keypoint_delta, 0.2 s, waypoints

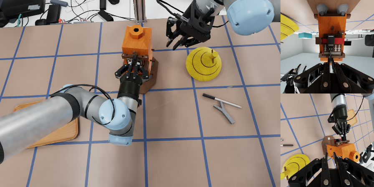R 88 522 435, -44 90 0, -86 -42 29, 24. L -51 579 415, 14 0 99, -99 0 14, 9. Camera 798, -5 91 42, 100 5 0

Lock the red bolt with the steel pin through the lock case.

R500500500496498501504502499 L500505500509500499491500501
